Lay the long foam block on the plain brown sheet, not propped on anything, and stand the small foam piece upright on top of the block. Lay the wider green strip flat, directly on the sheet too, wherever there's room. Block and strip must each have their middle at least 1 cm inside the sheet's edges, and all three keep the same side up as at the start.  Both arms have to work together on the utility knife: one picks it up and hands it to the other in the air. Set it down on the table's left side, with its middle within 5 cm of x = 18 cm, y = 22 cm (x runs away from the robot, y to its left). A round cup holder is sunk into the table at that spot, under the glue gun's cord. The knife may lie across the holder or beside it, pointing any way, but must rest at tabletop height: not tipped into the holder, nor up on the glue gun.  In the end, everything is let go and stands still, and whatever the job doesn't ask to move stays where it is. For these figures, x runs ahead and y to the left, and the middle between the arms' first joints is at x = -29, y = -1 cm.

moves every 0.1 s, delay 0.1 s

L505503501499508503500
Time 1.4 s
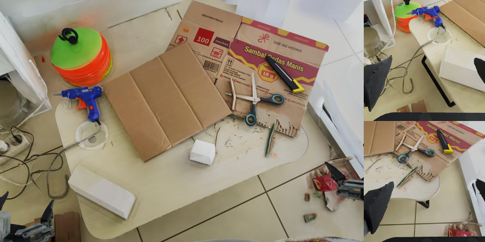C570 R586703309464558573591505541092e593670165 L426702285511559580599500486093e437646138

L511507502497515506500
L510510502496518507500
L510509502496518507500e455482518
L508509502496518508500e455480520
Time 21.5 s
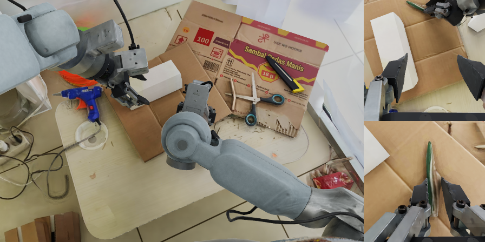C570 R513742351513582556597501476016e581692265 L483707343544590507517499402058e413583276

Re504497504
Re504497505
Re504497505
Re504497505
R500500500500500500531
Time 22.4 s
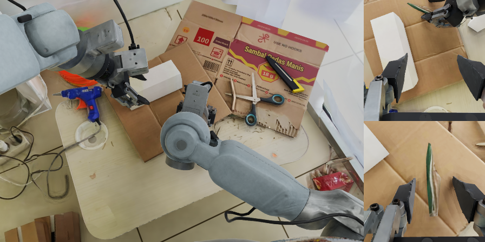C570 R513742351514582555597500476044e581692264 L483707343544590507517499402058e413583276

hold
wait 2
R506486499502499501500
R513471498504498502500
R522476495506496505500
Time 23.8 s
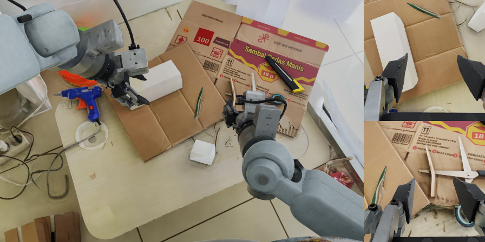C570 R540733350494568573599513497045e619684242 L483707343544590507517499402058e413583276

R527497506506491501500
R542499508507491499500e543466482
R526499505505495499500e523481486
R524502506504494498500
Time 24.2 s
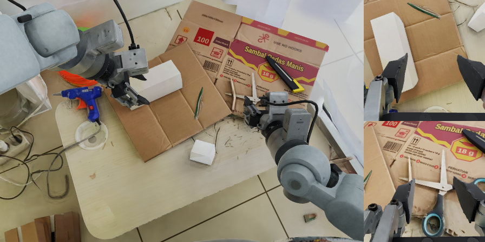C570 R548731352484562577599514509045e631675239 L483707343544590507517499402058e413583276

R526501511505490498500
R540503516506490496500
R538503517506490496500
R536504517505490496500
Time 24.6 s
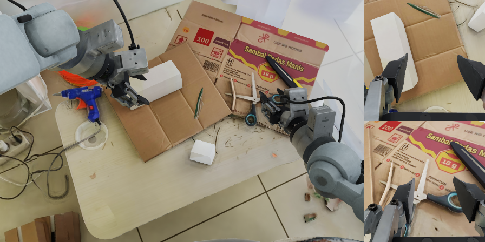C570 R558731357474556579597511523045e640665237 L483707343544590507517499402058e413583276

R533503516504491496500e511483499
R524501513503494497500e506491498
R519505509503496498500
R515509507502496498500
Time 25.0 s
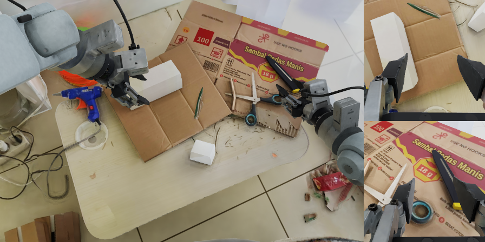C570 R568732363467552579593506535045e644658237 L483707343544590507517499402058e413583276

R514511506501497498500
R511507506502497499500
R508505505502498499500
R508505504501498499500
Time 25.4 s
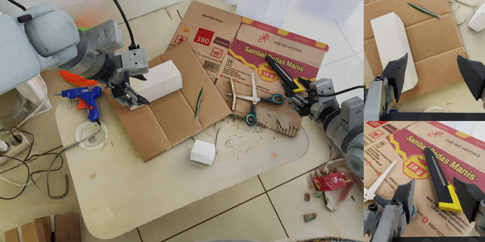C570 R572735365464551578592503540045e645658238 L483707343544590507517499402058e413583276

R505503503
R506503504501499499500
R505503504501498499500
R504503503
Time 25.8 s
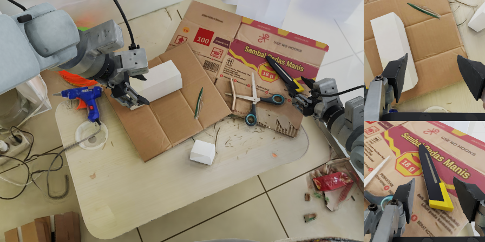C570 R574737366463551578591502542045e645657238 L483707343544590507517499402058e413583276

R503502502
hold
hold
R499499501
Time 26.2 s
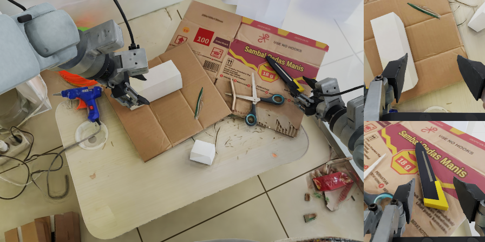C570 R575738367463550578590501543045e644658239 L483707343544590507517499402058e413583276

R499499501
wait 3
R498503501501499499500
R498507501
R498509500
R499507500
R499506501
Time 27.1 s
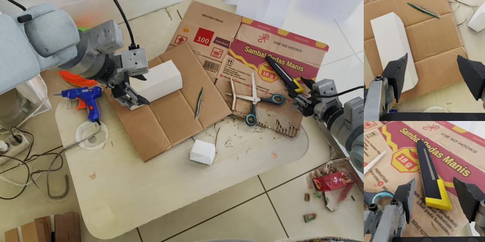C570 R575740367462550578590500543045e644659239 L483707343544590507517499402058e413583276

R499506501
R499506500500499500500
R499504500
R500502501
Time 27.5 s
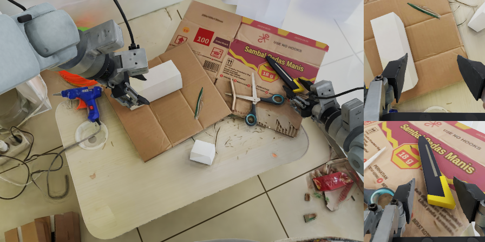C570 R574742367462550578590500544045e643661239 L483707343544590507517499402058e413583276

hold
hold
hold
hold
R500500500500500500460
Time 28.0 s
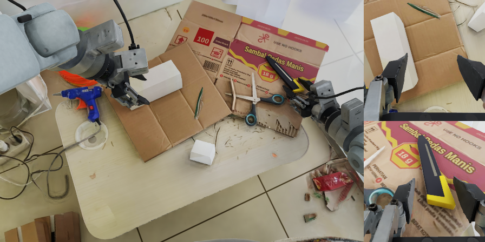C570 R574743367462550578590500544045e642661240 L483707343544590507517499402058e413583276

R500500500500500500460
R500500500500500500464
R500500500500500500479
R500500500500500500479
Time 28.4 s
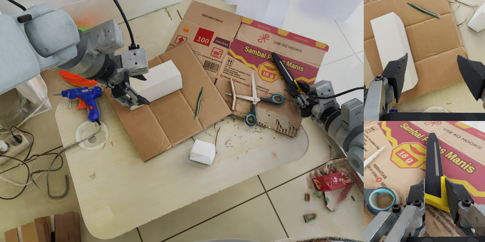C570 R574743367462550578590500544022e643660240 L483707343544590507517499402058e413583276

R500500500500500500479
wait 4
R495485499501498500490
R489470498501497501490
R476469497503493504490
R467478496503490505490
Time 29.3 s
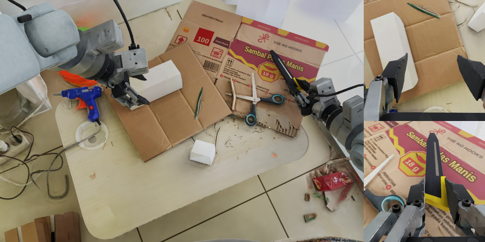C570 R569735367457548577587501549022e644658240 L483707343544590507517499402058e413583276

R465487495503489505490
R478490498502494504490e495507500
R478492498502494504490e494510499
R472491496502491504490
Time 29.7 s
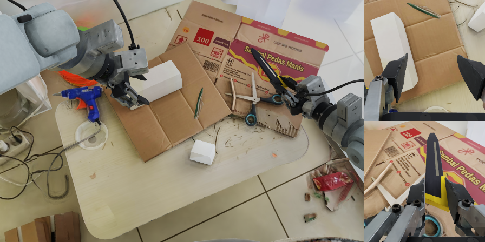C570 R559731365446543572581505558022e643659241 L483707343544590507517499402058e413583276

R465489496503489505490
R479491500503494504490
R479493498502493503490
R471492495502489503490
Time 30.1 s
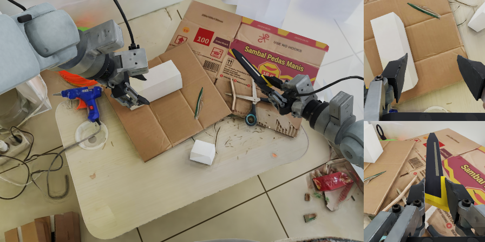C570 R548728363435538566573507568022e641663242 L483707343544590507517499402058e413583276

R467489496503488504490
R468490495502487503490
R467490494502485501490e488511514
R475491497502489501490e489510511
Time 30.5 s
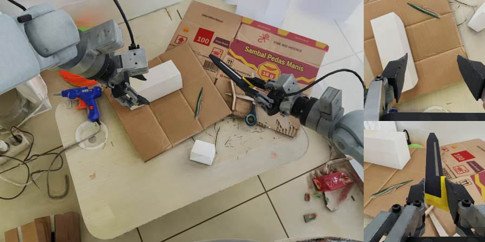C570 R533724358421533551556507583022e637666248 L483707343544590507517499402058e413583276

R477490498501488500490
R473491494502484498490
R471489494502482497490
R473491492501481496490
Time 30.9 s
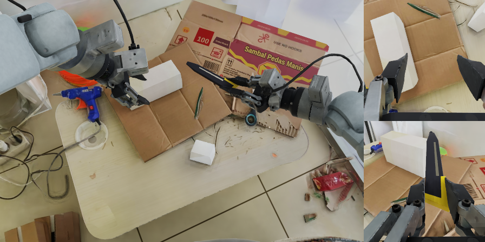C570 R522720355412534533537505593022e632668256 L483707343544590507517499402058e413583276

R478492494501482495490
R479492495502483494490
R480494493501482494490
R480493493501482494490e480499531
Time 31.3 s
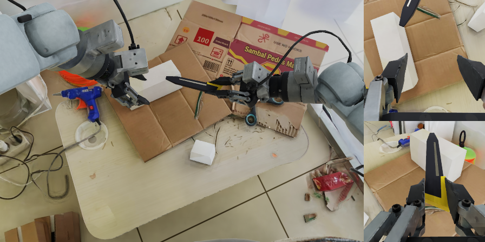C570 R513718350409541509511501599022e626667268 L483707343544590507517499402058e413583276

R481493495501483493490e478499531
R479491494501483494490
R475481495501487496490
R472474495501491497490
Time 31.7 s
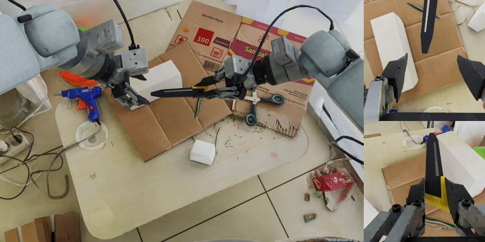C570 R505714347413549489488500599022e619665278 L483707343544590507517499402058e413583276

R476473495501495498490
R480476496
R490487498
R496495499
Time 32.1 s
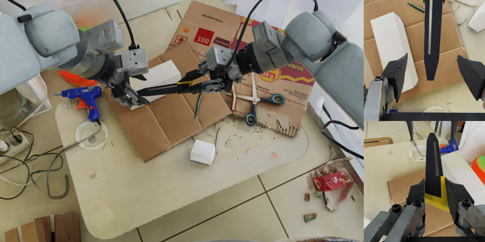C570 R498707346415550486484500599022e615664283 L483707343544590507517499402058e413583276

R499499500
hold
hold
L500500500500500500460
L500500500500500500460
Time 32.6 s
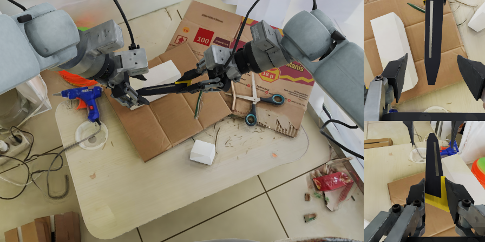C570 R497706346415550486484500599022e615663283 L483707343544590507517499402051e413583276

L500500500500500500460
L500500500500500500468
L500500500500500500480
L500500500500500500482
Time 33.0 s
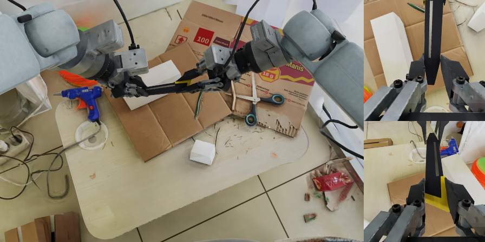C570 R497706346415550486484500599022e615663283 L483707343544590507517499402018e413583276

L500500500501500500482
L500500500500500500482
hold
hold
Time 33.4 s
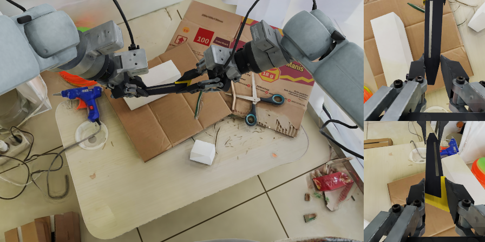C570 R497706346415550486484500599022e615663284 L482707343544589507518500402018e413583276

hold
hold
R500500500500499500540
R500500500500499500540
R500500500500500500540
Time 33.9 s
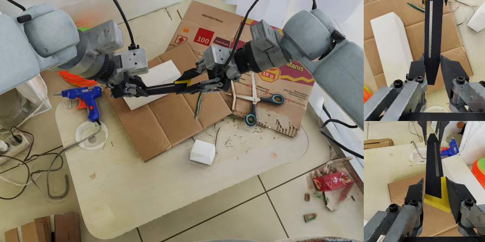C570 R497705346415550486483499599045e615663284 L483707343544590507517499402018e413583276

R501502499500500500535
R501502499500500500522
R501502499499500500513
R502502499
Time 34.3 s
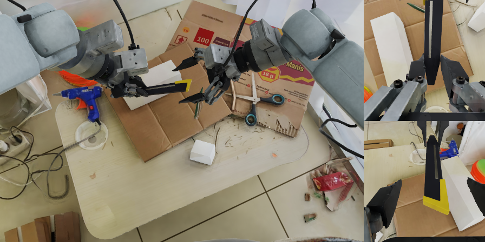C570 R497705346414550486483499599079e615663284 L483707343544590507517499402018e413583276

R502502499
R501503500
R501503500
R510504499500502499500 L489508494501499500490
R518504497 L478517489500498500490
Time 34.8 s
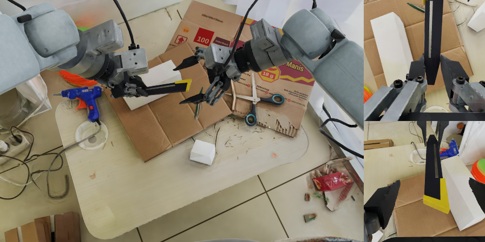C570 R497705346415550486484499599080e616663283 L482707344544589508518501402018e412584276

R516504497 L481515489
R510506492499504500500 L483515489500499500490
R508509484499507499500 L480517488501499499490
R510513480499507498500 L473522484499497500490
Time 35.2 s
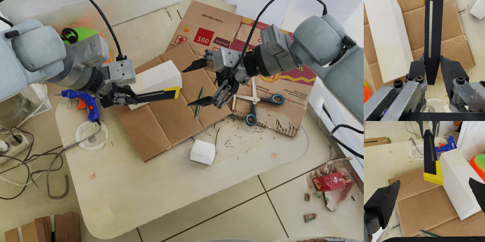C570 R502707344414551490488500599080e620663279 L475713340544589509520501402018e408586273

R507510478500507499500 L474522484
R505510478499507499500 L475521485500498500490
R505512476499507498500 L473522485e482514486
R505511478499507498500 L474523483500497500490e483515486
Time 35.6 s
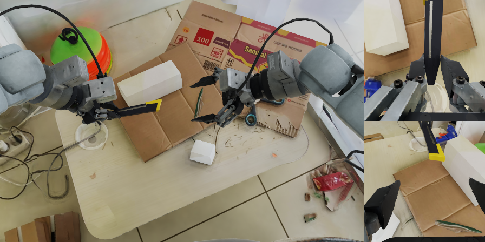C570 R505712337415553499499500600080e628664269 L464722334543590510523500403018e403589269

R505511476499508499500 L475522484500497499490
R505511478500508499500e512504471 L476521484499498499490
R505512476499507498500e511503471 L473523485499498500490
R505511478499507498500 L473522487500497500490
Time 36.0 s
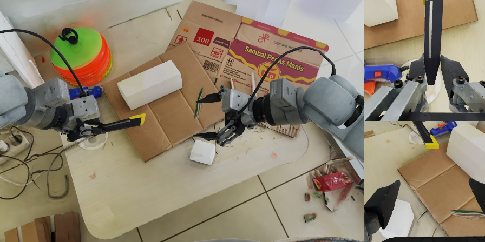C570 R508717329417555510512500599080e634664258 L453731327544589512526500403018e397595264

R505510479499507499500 L475521488
R503507484499504500500 L483514491
R503506487499503499500 L487512494500499501490
R504505491500504499500 L488512495
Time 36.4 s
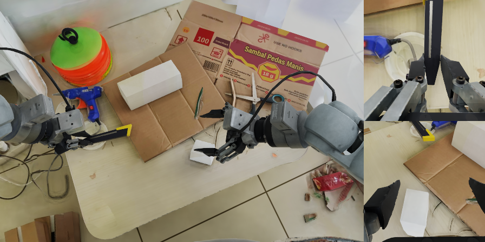C570 R509719323419556516520500598080e638664251 L446737324543589513529500404018e394599262

R503506489500504499500 L488512494500499500490
R502505490499503499500 L489510495
R502504492499502499500 L492508496
R503503495 L493507496500499500490
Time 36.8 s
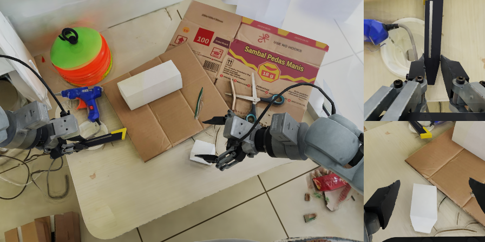C570 R510721320420557520524500597080e639663248 L442741322543589513529500404018e394600261

R503504495500502500500 L494506497
R502503496 L494505497
R501503494499502500500 L495505497
R502503496 L495505497
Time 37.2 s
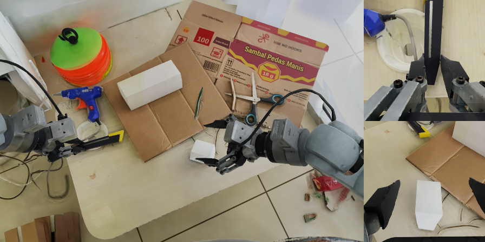C570 R510722319420557521526500597080e640663246 L441743321543589513530500405018e393602261

R502503496 L495505498500499500490
R502502498 L496503499e496504495
L498501499
hold
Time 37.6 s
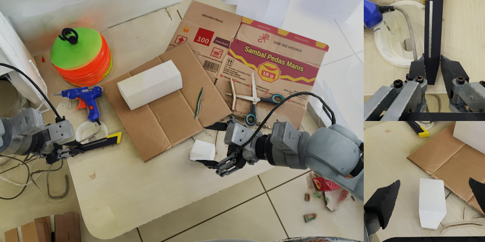C570 R511722318421557522527501596080e640663245 L439744320543589514531500405018e393603260

hold
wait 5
R499515500500502499500 L500500499500500500520
R498530499500503499500 L500500499500500500520
R496540495499502499500 L500500500500500500518
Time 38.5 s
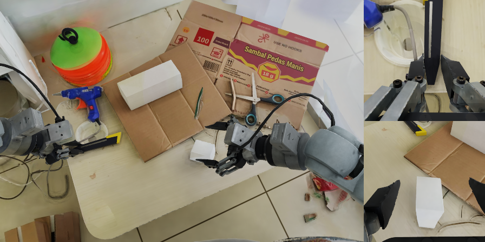C570 R511725318421557524529500596080e640664245 L439744320543589514531500405025e392603259

R498526496 L497488500500500500507
R500510498 L495478499
L494477500
L496482498
